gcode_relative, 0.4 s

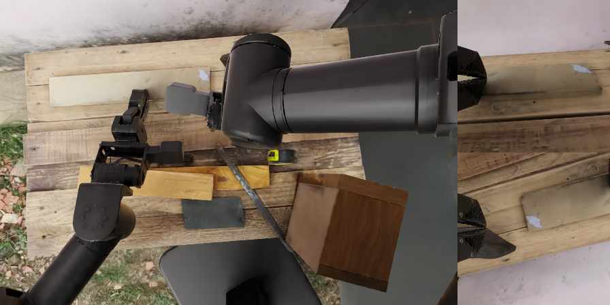R 485 -321 93, 46 -21 -86, 65 -58 49, 4. L 597 -125 27, 71 -45 -54, -45 28 -84, 0. Camera 305 -210 758, 7 -4 -100, -50 -87 0

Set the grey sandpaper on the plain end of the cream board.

T1 G91 G1 X4.1 Y-2.7 Z23.6 A-0.3 B-0.1 C0.0 S0.0
